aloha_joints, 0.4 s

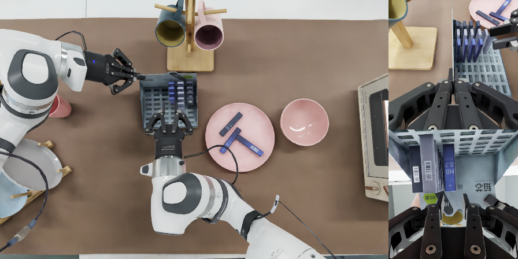R joints 34 26 15 -109 -112 128 -44, 595 68 119, 95 1 -31, 0 100 5, 31. L joints -1 29 -12 -91 -52 117 108, 681 155 130, 1 -77 -63, -100 -1 0, 3. Camera 439 -1 854, 12 0 -99, -1 -100 0
[-0.024, 0.513, -0.212, -1.594, -0.908, 2.038, 1.886, 0.04, 0.594, 0.461, 0.260, -1.894, -1.949, 2.233, -0.774, 0.36]

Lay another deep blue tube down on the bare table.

[-0.023, 0.520, -0.206, -1.585, -0.894, 2.026, 1.878, 0.00, 0.511, 0.268, 0.291, -1.998, -1.645, 2.421, -0.755, 0.35]
